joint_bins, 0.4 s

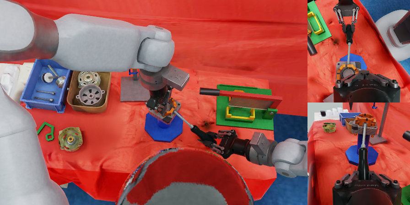R joints 29 40 -123 106 63 24 1, 401 -85 61, 34 78 -53, 93 -36 7, 22. L joints 122 70 -72 -101 -58 21 49, 408 46 188, -6 -13 -99, -90 44 0, 0. Camera -33 21 1107, 46 5 -89, 12 -99 0

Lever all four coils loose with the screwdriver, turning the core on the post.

136 125 126 135 129 117 128 0 128 128 128 128 128 128 128 0
